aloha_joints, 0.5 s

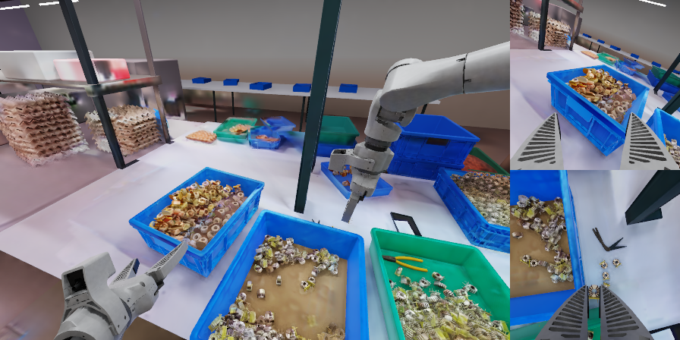R joints 53 -49 -130 -101 68 -62 39, 365 -257 150, 4 6 -100, 87 -50 0, 19. L joints 141 -18 -10 -166 -18 31 -11, 212 261 165, 92 0 -38, 13 -94 32, 119. Base. Camera -119 26 594, 87 0 -50, 0 -100 0
[2.456, -0.309, -0.170, -2.903, -0.306, 0.548, -0.192, 0.99, 0.918, -0.850, -2.277, -1.763, 1.181, -1.078, 0.672, 0.16, 0.000, 0.000, 0.000]

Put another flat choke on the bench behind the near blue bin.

[2.456, -0.309, -0.170, -2.903, -0.306, 0.548, -0.192, 0.99, 0.850, -0.765, -2.331, -1.526, 1.014, -0.879, 0.868, 0.04, 0.000, 0.000, 0.000]
